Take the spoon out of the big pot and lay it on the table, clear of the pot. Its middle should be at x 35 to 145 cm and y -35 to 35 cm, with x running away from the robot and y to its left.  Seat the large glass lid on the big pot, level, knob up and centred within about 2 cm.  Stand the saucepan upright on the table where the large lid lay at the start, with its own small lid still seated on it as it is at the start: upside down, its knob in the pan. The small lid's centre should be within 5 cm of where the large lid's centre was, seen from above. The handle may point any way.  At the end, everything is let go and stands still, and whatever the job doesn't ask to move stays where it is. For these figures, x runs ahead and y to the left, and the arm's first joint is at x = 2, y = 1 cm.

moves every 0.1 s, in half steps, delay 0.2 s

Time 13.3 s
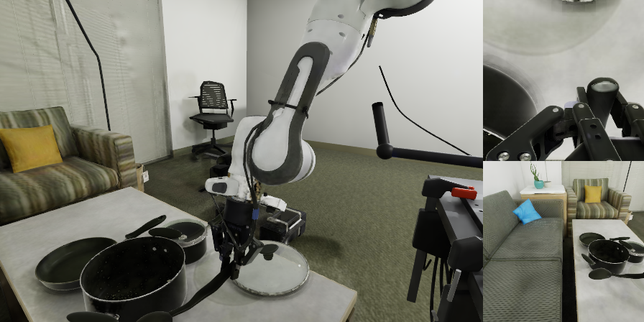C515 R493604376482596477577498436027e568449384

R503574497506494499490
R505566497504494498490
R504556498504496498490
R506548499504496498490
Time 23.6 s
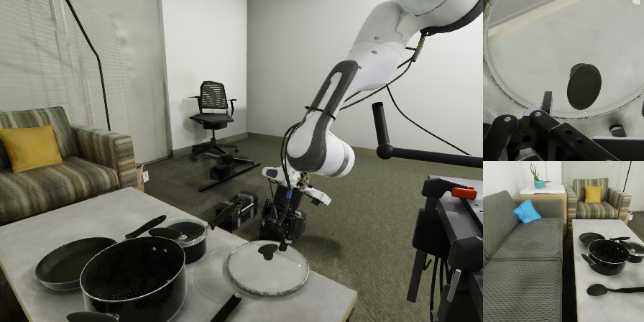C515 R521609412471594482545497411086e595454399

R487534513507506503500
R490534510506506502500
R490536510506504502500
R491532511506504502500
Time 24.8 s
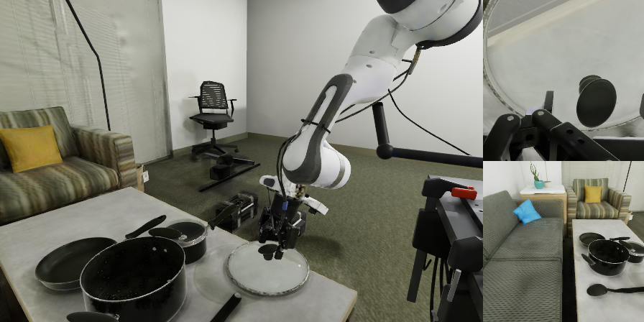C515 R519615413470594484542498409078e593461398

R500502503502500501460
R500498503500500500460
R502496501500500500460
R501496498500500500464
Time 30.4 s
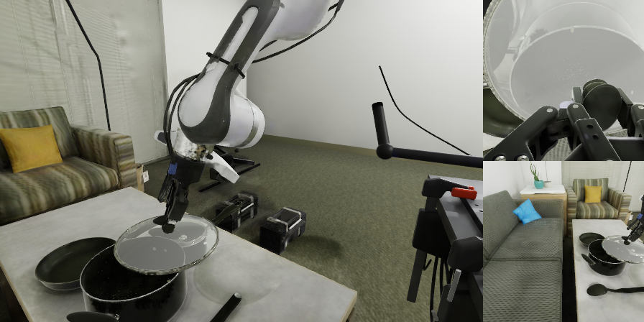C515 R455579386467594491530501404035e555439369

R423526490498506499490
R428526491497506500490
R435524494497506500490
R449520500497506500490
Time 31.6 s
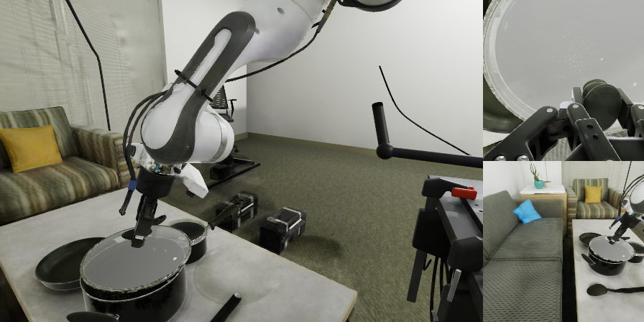C515 R441585381467594492527501404035e549453360

R479512504
R481508505
R483508505
R485508506
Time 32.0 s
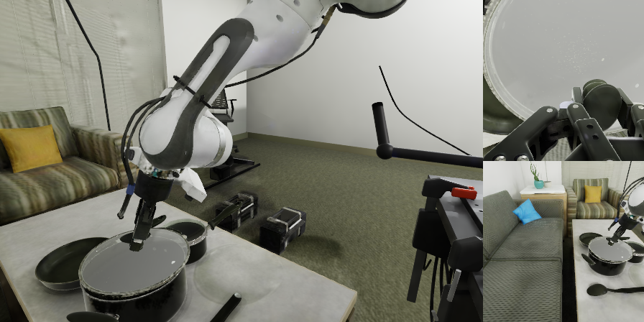C515 R440586381467594492527501404035e548456359

R484504507
R481498511
R480490512
R486488512
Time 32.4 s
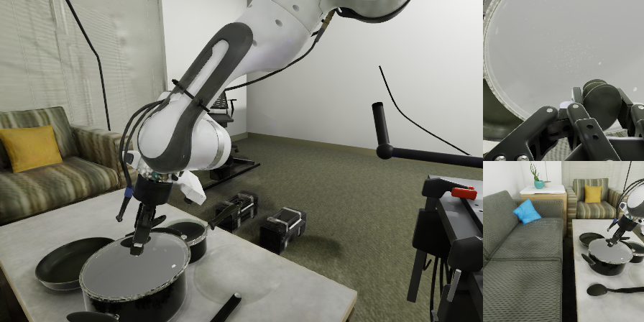C515 R440589380469594491526499403035e548457359

R491490508
R499494504
hold
R504502498
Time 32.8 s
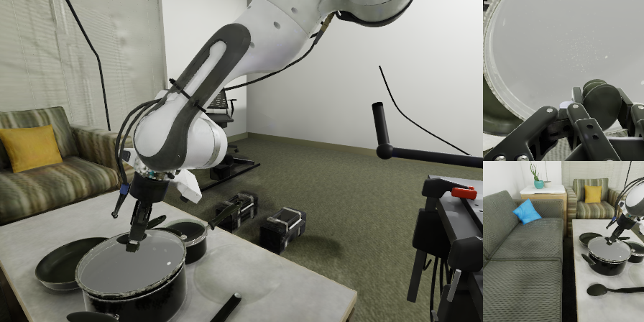C515 R437587381467594492525500403035e548459358

R504502498
R504500498
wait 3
R503504497
R505510494
R505510494
R504516495
R501518496
R500514497
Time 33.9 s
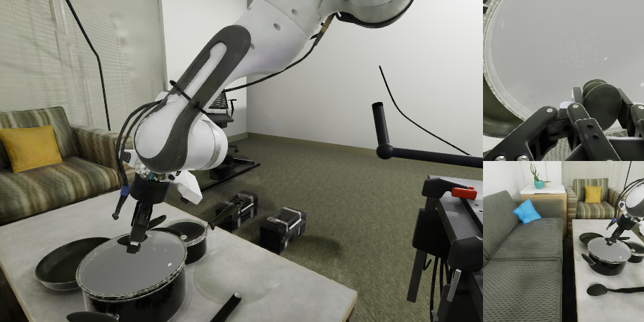C515 R438588381468594491525500403035e548459358

R496516499
R494518501
R494520501
R494526501
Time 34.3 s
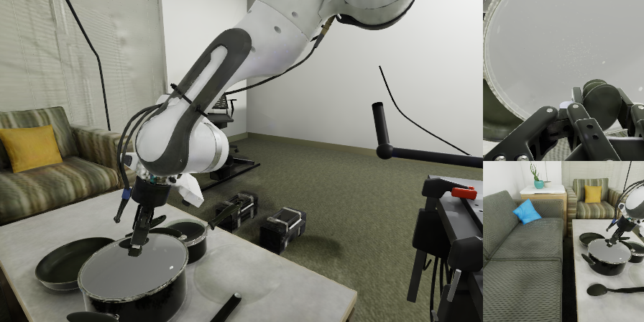C515 R439590381468594491525499403035e548460358

R496532499
R500500500500500500490
R500500500
hold
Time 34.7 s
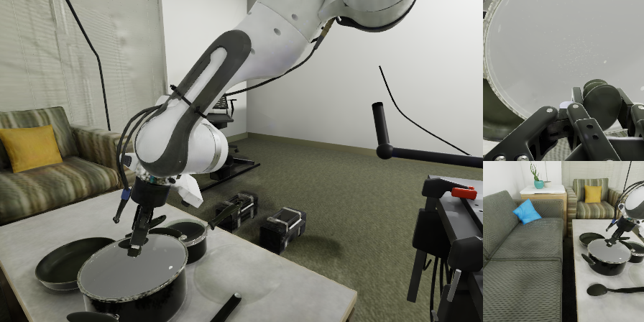C515 R438590381468594491525499403035e548461358

hold
R500496500
R500492500
R500490500
R499486502
R497486503
R497486503
R495488503
R493492505
R495498503
R495504503
R496506505
R495512503
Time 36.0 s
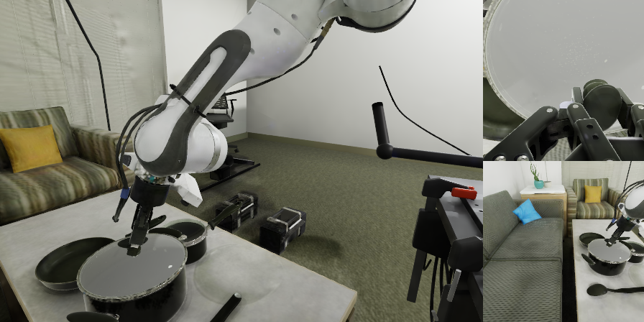C515 R438590381468594491525499403035e548461358

R493516505
R493516505
R495520503
R496524502
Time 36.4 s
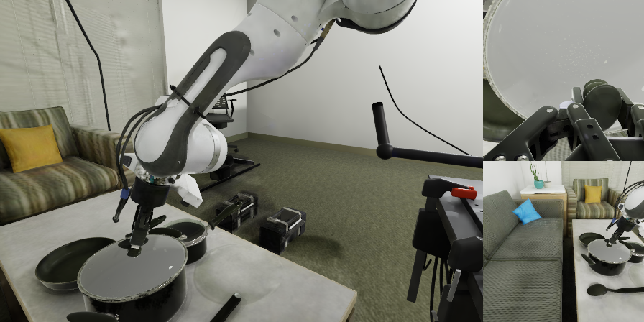C515 R438590381468594491525499403035e548462358

R497524500
R500528500
R500534500
R500532500
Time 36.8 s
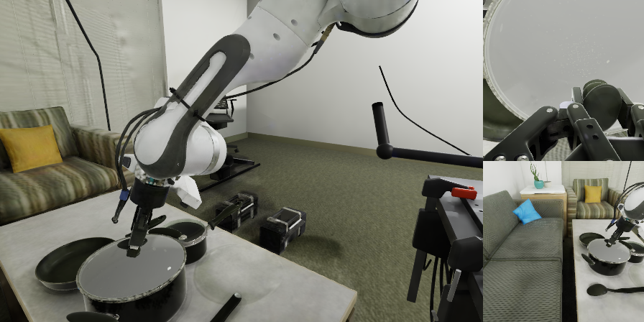C515 R437591382468594491525500403035e548463357

R500500500
R500500500
hold
hold
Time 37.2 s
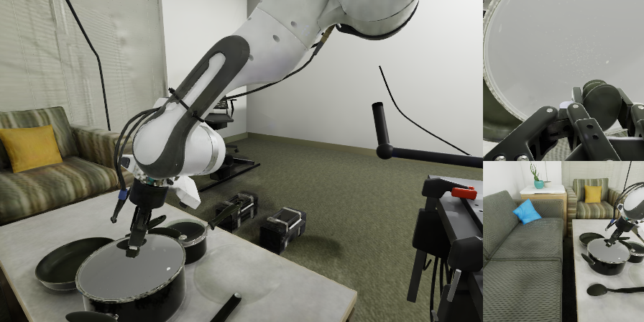C515 R437591382468594491525499403035e548464357

R500500500500500500528
R500498500500500500528
R500498500500500500528
R504500498500500500520
R510488498498500499511
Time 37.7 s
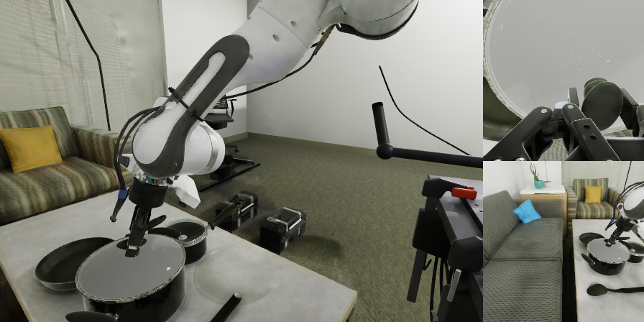C515 R436590382467594491525500403047e548464357

R515474497
R526448506501496498523
R538426513507492498523
R558436536508488499522
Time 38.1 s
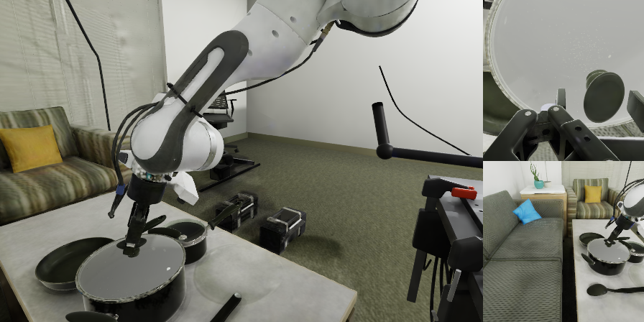C515 R436588382467594491525500403063e548462358

R577452554510486498514
R593474567511484496505
R576490549507488498500
R573498546508486499500
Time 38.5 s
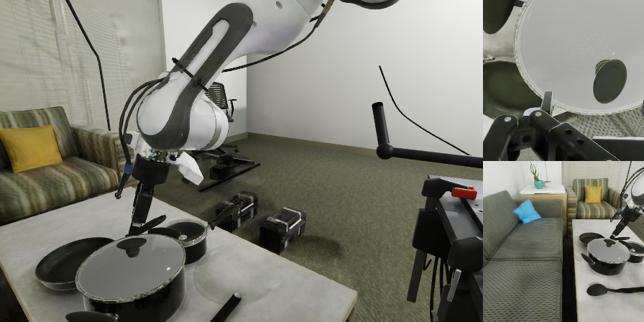C515 R439579388467594494529504404085e550451361

R569500545510484500500
R570500554510484500500
R557500541507486501500
R559498545509486502500
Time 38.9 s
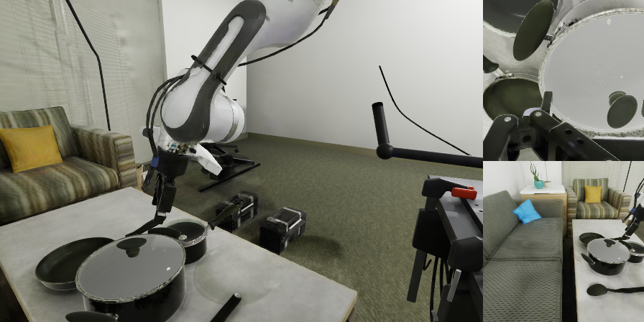C515 R449578398469595497533508406085e553446367

R561498549509484502500
R566498555510484503500
R551498541506486502500
R555498544507486503500
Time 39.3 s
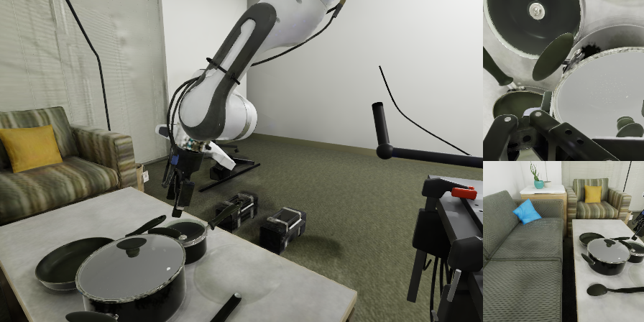C515 R456578407470595499538512408085e557443372

R553496545507484503500
R560498553509482505500
R547498538505486504500
R550496543506486505500
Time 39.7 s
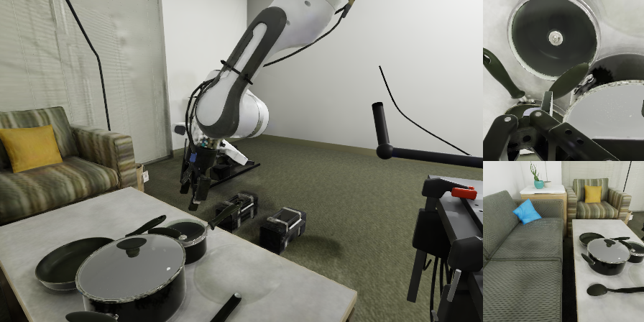C515 R464578416470595502543516411085e561442376

R551496546507486503500
R557496554509484505500
R545496536507486503500
R547496540507486503500
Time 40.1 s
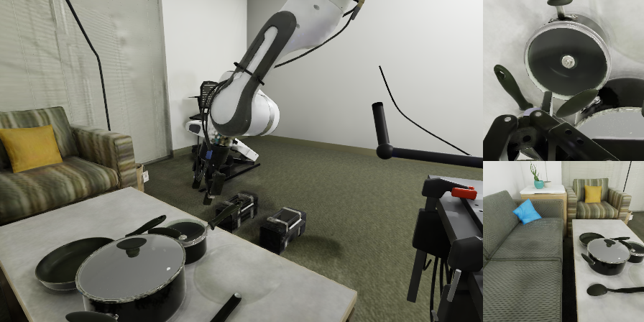C515 R470578424470595504547518414085e565442380

R549496544507484503500
R554496554509482505500
R543496539506486505500
R546498542506486505500
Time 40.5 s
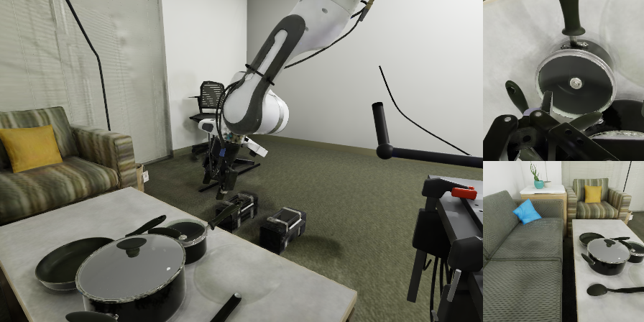C515 R478578434470595507553522418085e570441385

R546502545508486506500
R553504553509484505500
R538504538506488505500
R535516536508486506500
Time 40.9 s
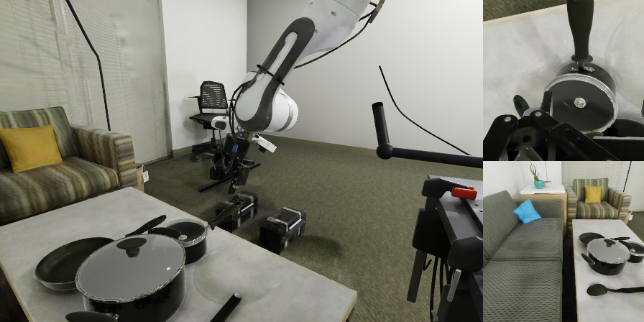C515 R486578443470595509557525422085e575441388

R527526530508486506500
R524532527508486506500
R520534529508486506500
R513532528507488508500
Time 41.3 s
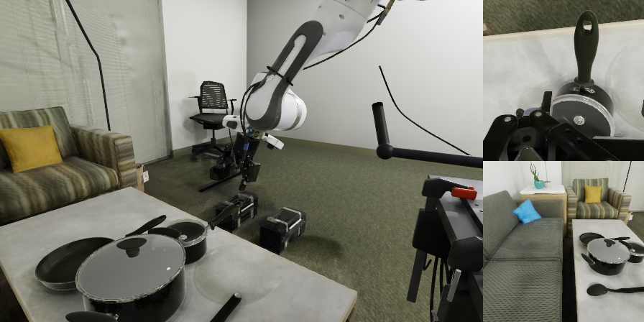C515 R493578450470595510561528426085e579442391

R502526522505492509500
R496526517505492509500
R491528511507492508500
R491530508507492508500
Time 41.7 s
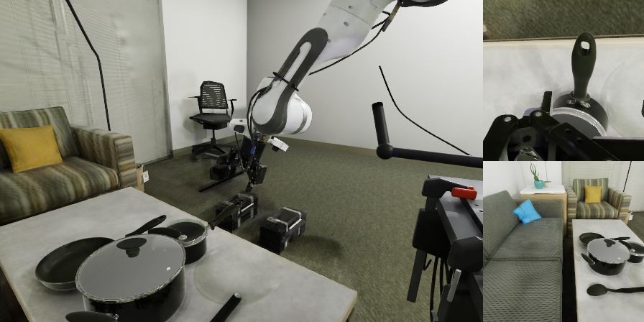C515 R497581454469595511564529429085e582444393

R491532508507492508500
R492534509507494508500
R494534511507494508500
R494528511505494507500
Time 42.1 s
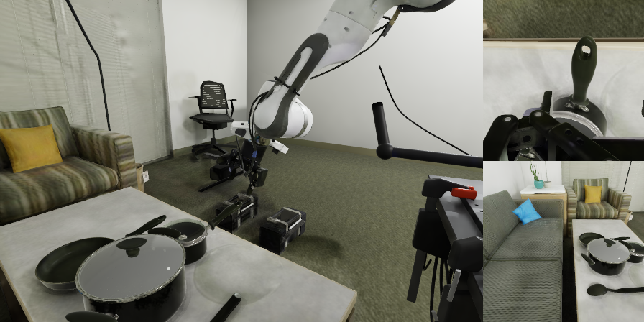C515 R497583454469594512566531432085e582446393

R494522511505496507500
R492516509505496507500
R494514508503496505500
R492514507503496505500
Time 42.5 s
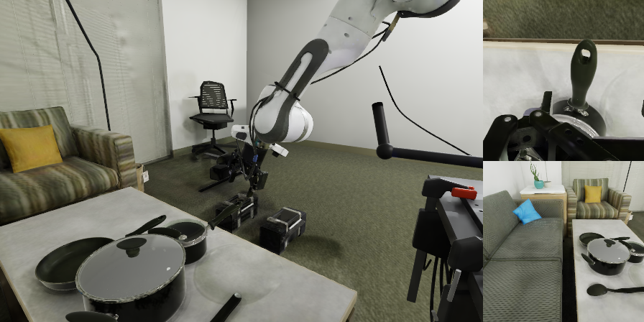C515 R497586455468594513567532433085e582449394

R493514505503498505500
R495514503502498507500
R496510502
R496504502
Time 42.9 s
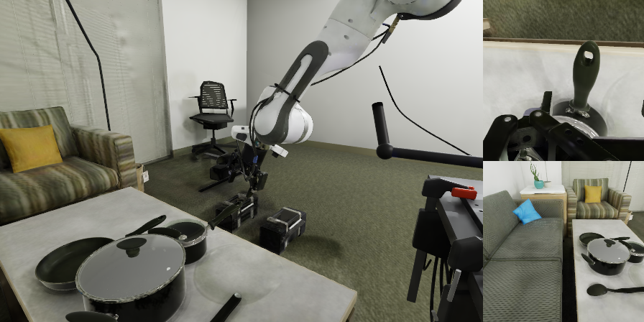C515 R497586455467594513567533434085e582450394

hold
R497496500
R497496497
R500498497
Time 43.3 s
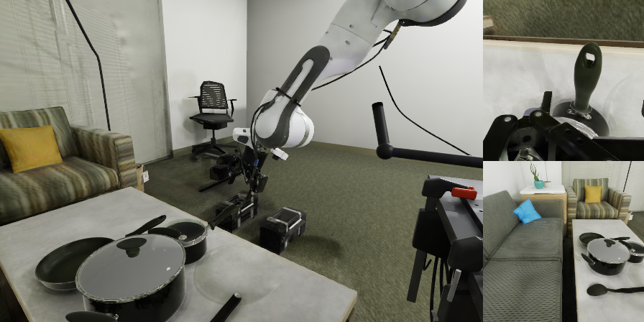C515 R497588456465593514567535434085e583452394

hold
R503500497
R503500497
R503500497
R503500497
R503500497
R503500497
R503500497
R503500497
R503500497
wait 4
R493520505
R485544509
R477568512500502497500
R472582519
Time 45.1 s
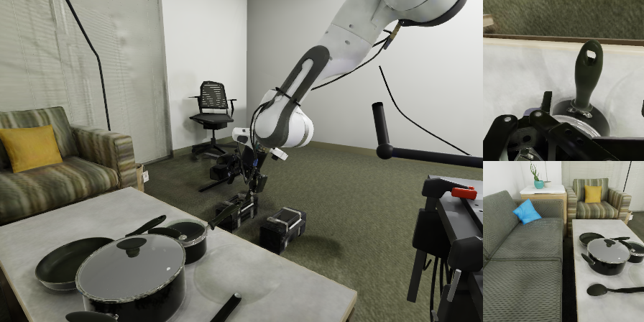C515 R496588455465593513567535434085e583453394

R472574521
R474568526
R479558527502504501500
R479552527
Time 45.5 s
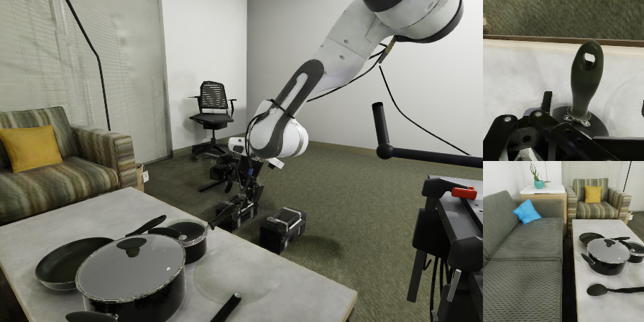C515 R494596455466593513568533434085e581462392

R481544523
R482538519
R483534517
R485530516
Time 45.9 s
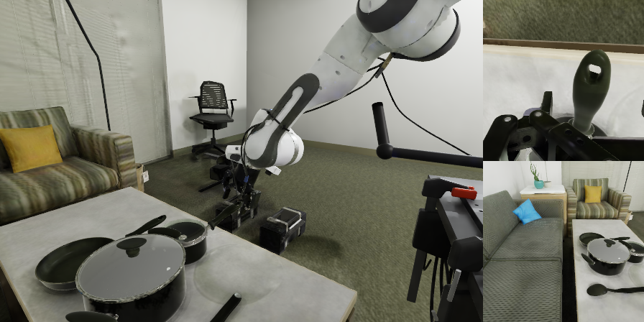C515 R492602457467593514568534434085e579470389

R486530514
R487528513499504504500
R488524511499504504500e487548469
R491520508e486540473
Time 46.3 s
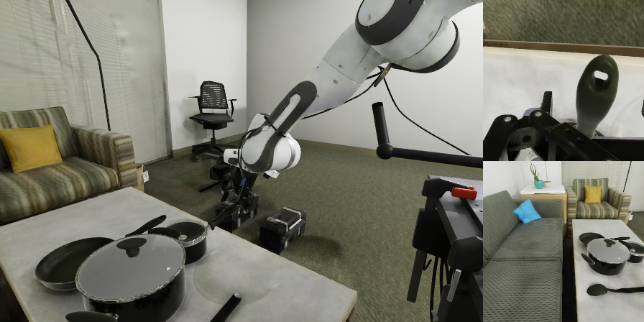C515 R490605458467593514568534435085e578476387

R494516508
R495512509
R499510507499502502460
R504510508497502500460
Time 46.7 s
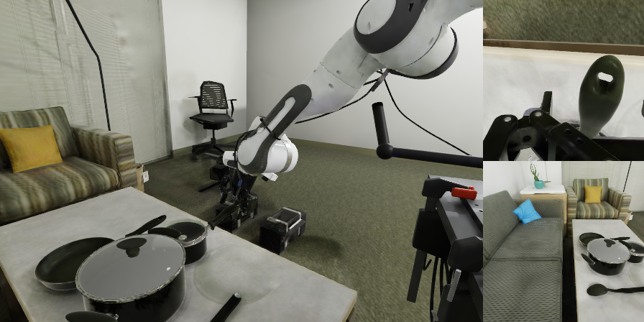C515 R489607458466593514567535434085e577479384

R504512508497502500460
R501508508500502500460
R498504506500502500460
R497502503500502500460
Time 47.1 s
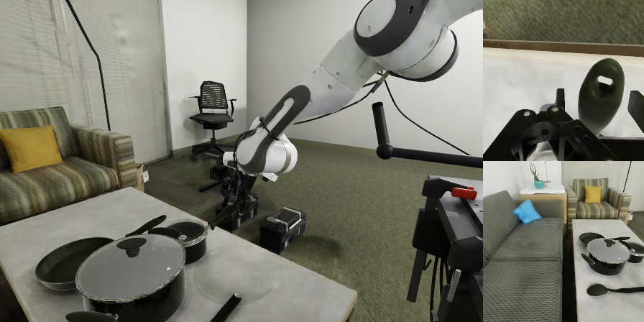C515 R489608458466593514566534434060e577480384

R499500502500500500460
R500498503500500500464
R502498501500500500468
R502498501500500500468
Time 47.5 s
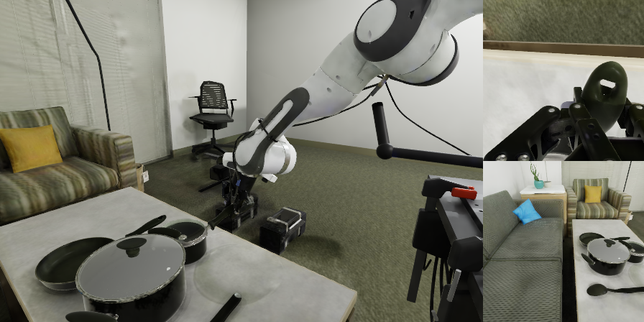C515 R489608459466593514566534433032e577482383

R502498501500500500468
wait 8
R519496505
R534494509
R556492514
R571490514
R581490508
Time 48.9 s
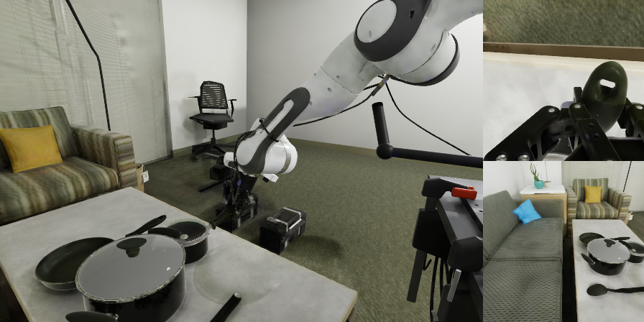C515 R490608460466593514566534433032e577482383

R584488501
R583488482
R584488465
R583488448
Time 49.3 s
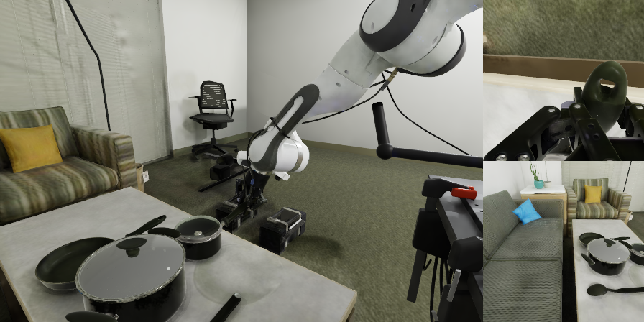C515 R502608465466593515565535432032e583477389

R584488437
R588486429498494499490
R590486426498494499490
R591486425497494497490
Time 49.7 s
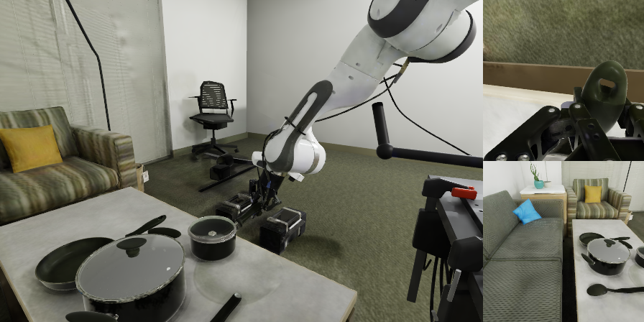C515 R513609463465592516564536432032e589470394

R591486425497492497490
R590486426497492497490
R589486425497492500490
R589486425497494500490
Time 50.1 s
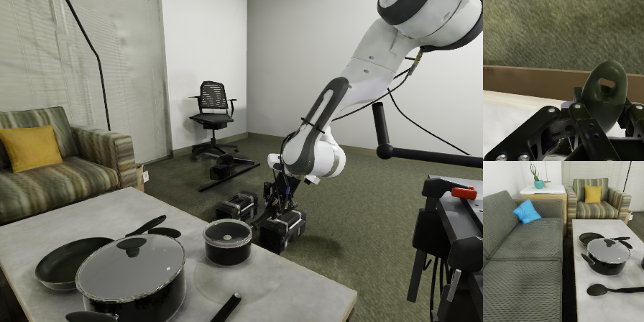C515 R526609457466593516564535432032e595463398

R584486427497494500490
R562486439498494499490
R551484443498492499490
R541484449500492500490
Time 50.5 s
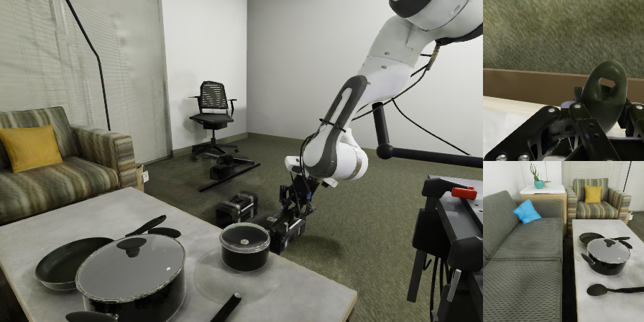C515 R537609451466593516564535431032e602460401

R537484450499494502490
R535486454499494502490
R524486460499494502490
R522486464499494502490
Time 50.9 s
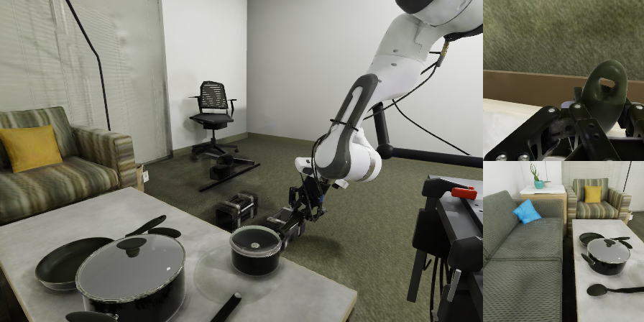C515 R545609447466593515564535432032e606457402

R516486467499494502490
R516486467500494500490
R516488467500494500490
R518488465500494500490
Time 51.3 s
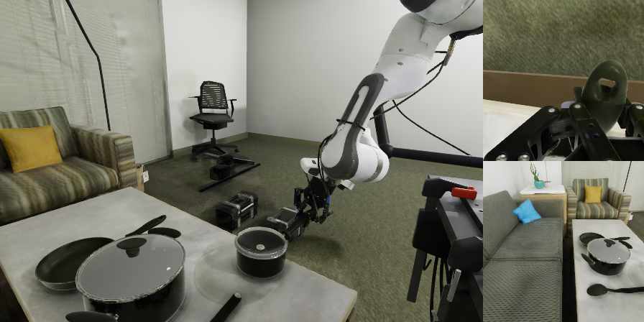C515 R549609445466593515564534431032e609456402

R519488467499494502490
R514488470499494502490
R510488472500494503490
R503488474500494503490
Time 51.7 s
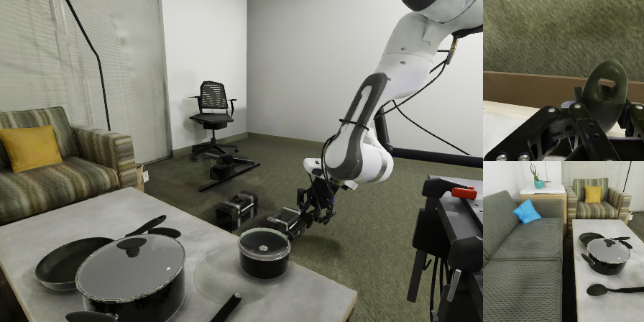C515 R551609444467593515564534431032e610455402

R500488474500494503490
R499488476500494503490
R498488478499494502490
R496488479
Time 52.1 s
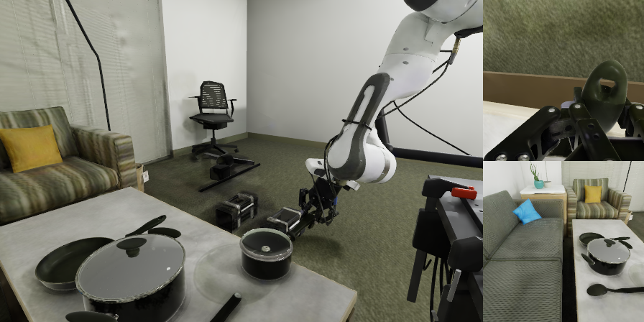C515 R552609443467593515564534431032e611455403

R496490486
R495492493
R494494501
R495494506
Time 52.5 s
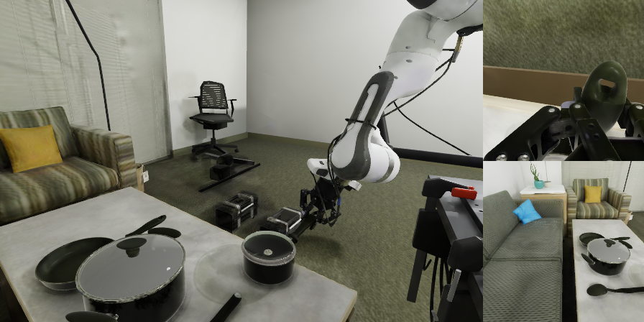C515 R553609440466593513566534433032e612454403

R497494507
R497494507
R497496507
R497496507
R497496507
R498498506
R496498505
R497500503
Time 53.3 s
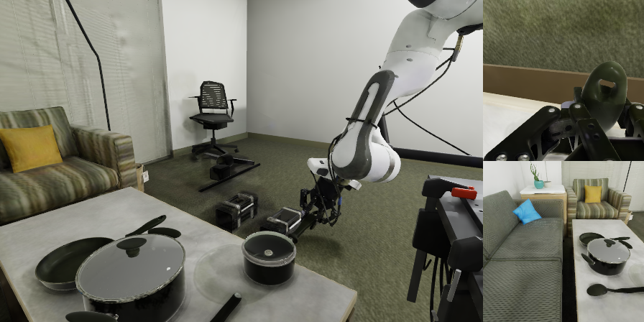C515 R552608440466593513566534433032e612454403

hold
hold
hold
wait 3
R497500500502500501540
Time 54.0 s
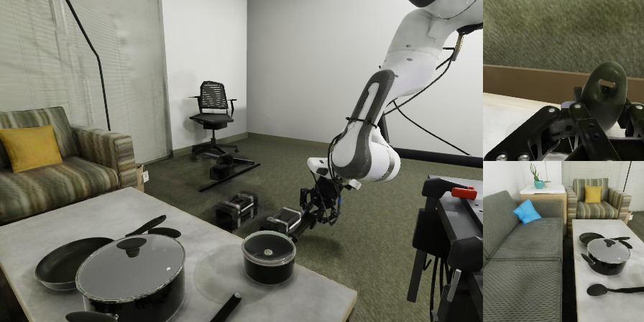C515 R552608440466593513566534433032e612453403

R497498500502500501540
R499498502502500501540
R504502495498498499540
R512494492498498499536
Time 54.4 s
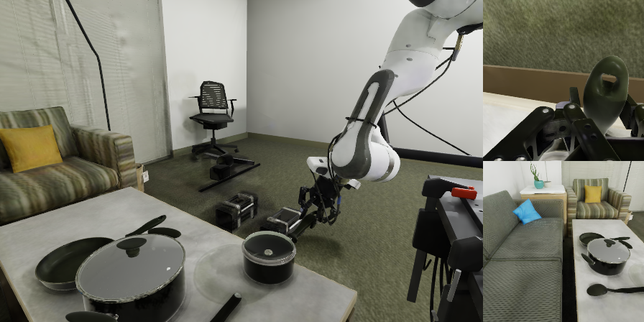C515 R551607441465593515565535433045e612453403

R518484487497498497527
R526448477497498497519
R531418468497498497510
R509392451
